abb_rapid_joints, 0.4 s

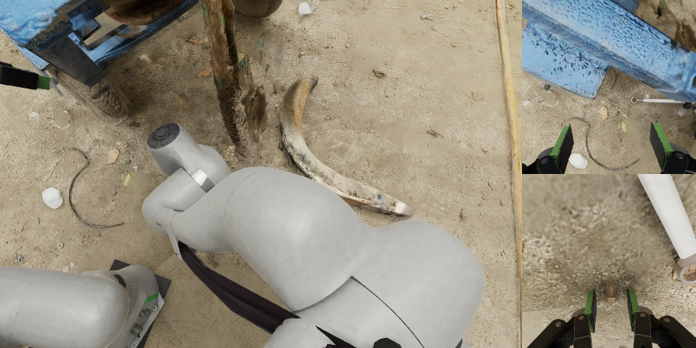R joints 45 34 14 -109 -9 127 13, 287 180 19, -14 -20 -97, 80 -60 1, 39. L joints 12 -50 24 -151 5 128 29, 348 521 391, 48 0 -88, 2 -100 1, 88. Camera 164 -6 838, 31 10 -95, 33 -95 0
T_ROB_R: MoveAbsJ [45.5,34.2,14.2,-108.6,-8.8,127.3,12.6], vmax, fine, tool0;
T_ROB_R: g_MoveTo 39.1;
T_ROB_L: MoveAbsJ [11.7,-50.1,23.8,-150.6,4.9,127.7,29.0], vmax, fine, tool0;
T_ROB_L: g_MoveTo 87.5;

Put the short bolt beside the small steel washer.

T_ROB_R: MoveAbsJ [45.9,36.0,13.8,-107.3,-9.4,127.1,12.5], vmax, fine, tool0;
T_ROB_R: g_MoveTo 34.0;
T_ROB_L: g_MoveTo 87.6;
